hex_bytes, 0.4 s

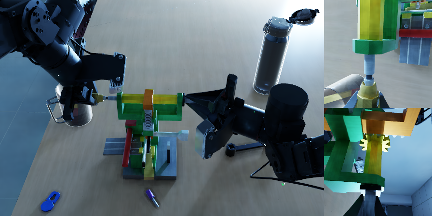R 61 433 525, -85 1 53, 0 -100 2, 10. L -140 431 531, 28 89 35, -5 38 -92, 19. Camera 600, 0 65 76, 100 0 0

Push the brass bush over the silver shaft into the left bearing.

800800800800800800FFF827807804800800800FFF
